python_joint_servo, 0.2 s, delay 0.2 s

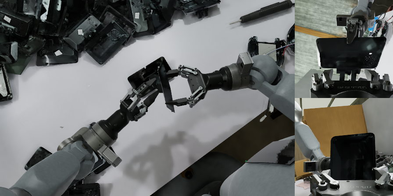R joints -83 70 20 111 23 -9 -52, 366 26 202, 40 92 4, 90 -38 -20, 87. L joints 157 42 -55 -96 26 -23 -66, 387 37 196, 15 -99 5, -22 -9 -97, 69. Camera 162 222 947, 27 -18 -95, -57 -82 0
right.servo_j([-1.440, 1.229, 0.348, 1.942, 0.402, -0.157, -0.905])
right.gripper.move(0.087)
left.servo_j([2.735, 0.731, -0.966, -1.672, 0.462, -0.406, -1.149])
left.gripper.move(0.069)

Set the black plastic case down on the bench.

right.servo_j([-1.459, 1.213, 0.369, 1.952, 0.409, -0.152, -0.910])
right.gripper.move(0.067)
left.servo_j([2.719, 0.691, -0.939, -1.661, 0.504, -0.439, -1.171])
left.gripper.move(0.101)
